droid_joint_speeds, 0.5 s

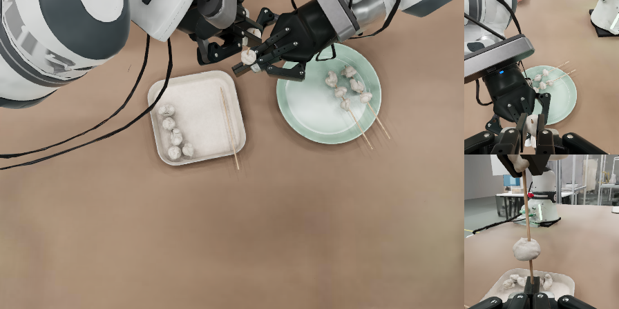R joints 34 31 -2 -129 90 102 -159, 280 -53 104, -46 86 -21, 88 47 0, 3. L joints -53 9 -12 -128 -76 163 99, 284 -58 226, -2 -69 -73, -100 4 -1, 14. Camera 1 -1 858, 19 -5 -98, 0 -100 5

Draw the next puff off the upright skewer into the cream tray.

[-0.01, 0.00, 0.01, 0.00, 0.00, 0.00, 0.00, 1.00, 0.03, -0.06, 0.08, -0.32, -0.30, -0.05, 0.51, 0.96]
